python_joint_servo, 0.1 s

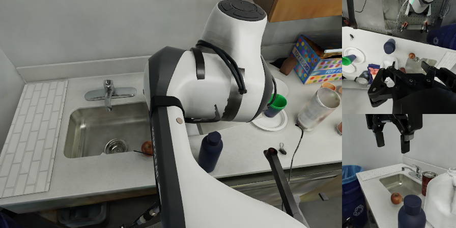R joints -8 -43 -19 -135 -6 100 -22, 316 -173 328, 15 7 -99, -1 100 7, 88. Camera 15 -5 824, 56 -19 -80, -33 -94 0
arm.servo_j([-0.133, -0.752, -0.331, -2.356, -0.101, 1.749, -0.383])
arm.gripper.move(0.088)

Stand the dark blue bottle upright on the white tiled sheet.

arm.servo_j([-0.159, -0.767, -0.330, -2.385, -0.115, 1.781, -0.348])
arm.gripper.move(0.064)
